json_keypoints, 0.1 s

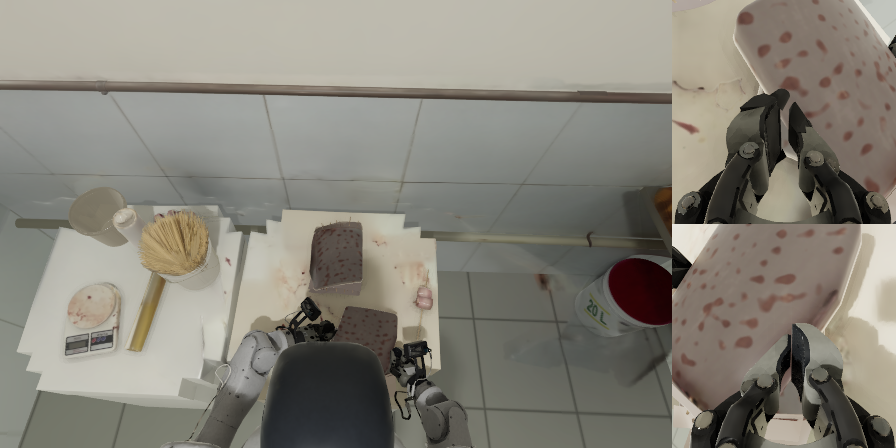R 315 -173 64, 74 48 -46, 29 -86 -43, 0. L 371 10 66, 35 -81 -46, -72 -55 43, 0. Camera 78 -26 1319, 47 3 -88, 4 -100 -1
{"right": {"points": [225.6, -230.6, 119.1, 312.0, -164.2, 67.9, 317.9, -181.4, 59.4]}, "left": {"points": [329.0, 107.6, 121.5, 363.8, 4.4, 70.3, 378.2, 15.4, 61.7]}}

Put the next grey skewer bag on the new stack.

{"right": {"points": [226.9, -218.1, 124.3, 312.6, -149.4, 75.1, 318.8, -166.3, 66.3]}, "left": {"points": [323.4, 95.8, 124.7, 355.5, -9.2, 75.3, 370.1, 1.3, 66.5]}}
